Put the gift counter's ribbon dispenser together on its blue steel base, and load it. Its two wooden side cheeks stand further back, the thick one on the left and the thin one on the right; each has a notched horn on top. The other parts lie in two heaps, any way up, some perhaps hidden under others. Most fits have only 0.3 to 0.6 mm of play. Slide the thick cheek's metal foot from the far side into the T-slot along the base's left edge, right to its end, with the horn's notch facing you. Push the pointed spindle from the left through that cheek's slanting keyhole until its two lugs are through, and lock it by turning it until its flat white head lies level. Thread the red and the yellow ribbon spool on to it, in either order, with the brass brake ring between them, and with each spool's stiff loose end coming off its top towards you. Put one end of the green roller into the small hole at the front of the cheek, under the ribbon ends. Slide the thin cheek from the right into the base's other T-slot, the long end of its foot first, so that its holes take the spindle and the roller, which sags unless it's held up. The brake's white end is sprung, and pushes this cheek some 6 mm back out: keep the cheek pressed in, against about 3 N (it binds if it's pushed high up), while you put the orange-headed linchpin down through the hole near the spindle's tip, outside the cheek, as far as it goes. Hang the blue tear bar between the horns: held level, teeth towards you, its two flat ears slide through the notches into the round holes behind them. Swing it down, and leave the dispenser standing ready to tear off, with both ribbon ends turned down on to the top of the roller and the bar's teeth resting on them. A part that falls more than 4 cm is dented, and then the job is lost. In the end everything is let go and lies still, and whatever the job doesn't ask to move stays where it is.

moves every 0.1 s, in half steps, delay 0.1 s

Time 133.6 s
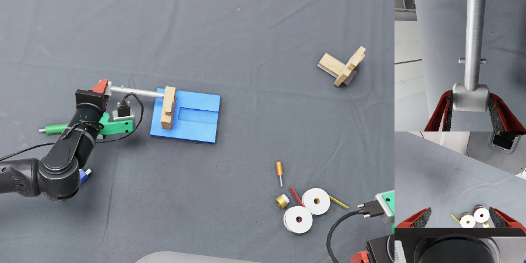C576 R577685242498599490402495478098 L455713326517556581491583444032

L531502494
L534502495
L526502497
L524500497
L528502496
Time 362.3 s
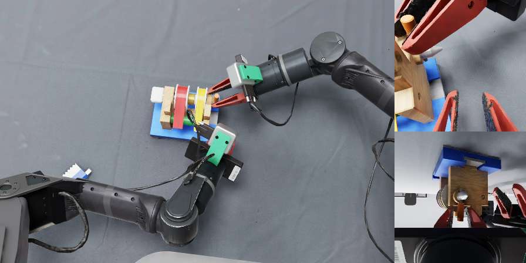C576 R509708317410538478525501403024 L517716302540554574588500452022

R511496505 L478484483
R506496503 L479484483
R507498505 L478486483
R504498503 L478486483500500500500
R504498501 L477488481
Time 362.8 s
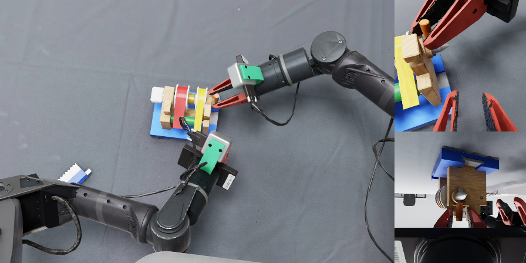C576 R509708317410538477525501403024 L514711297541554573587500452022

L475488481500502500500
L475488479
L473488481502502498500
L475488481
L478494487
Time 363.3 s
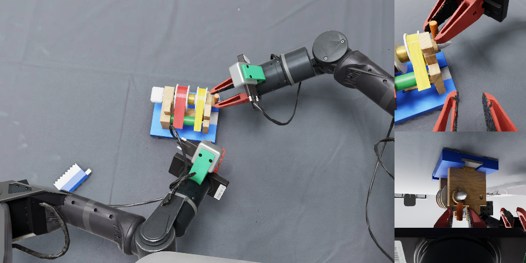C576 R510708317410538477525501403024 L511707293543553573586499449022

R508492503 L485498492501502506533
R519488504 L486500498501506510533
R527484508 L486500500501506510520
R527484508 L486498502503504510500
R525482507 L488496502504506512500
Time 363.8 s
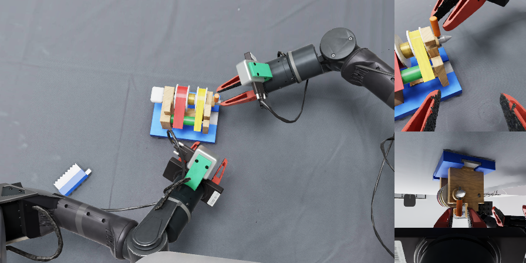C576 R514706318411539477525501403024 L508707290544555571584504446055

R527482506 L488498500504506512500
R519488506 L488496504503502508500
R518490500492502497540 L484498502504506512500
R521490491483502490540 L482498500504512518500
R527490490482502488540 L478498501507514519500
